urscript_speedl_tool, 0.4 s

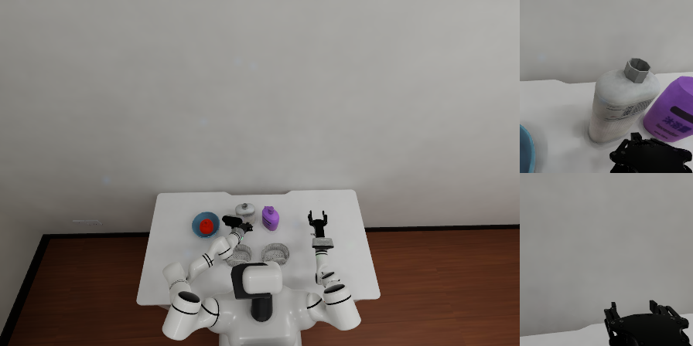R 309 1325 604, 0 -2 100, 100 4 0, 62. L -56 1373 561, 27 73 63, 96 -18 -21, 2. Camera 1464, 0 84 54, 100 -1 0

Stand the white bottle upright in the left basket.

speedl(in_tool([0.000, 0.000, 0.000, 0.00, 0.00, 0.00]), a=5) # right
rq_move(0) # right
speedl(in_tool([0.112, -0.021, -0.160, -0.36, 0.62, 0.53]), a=5) # left
rq_move(112) # left
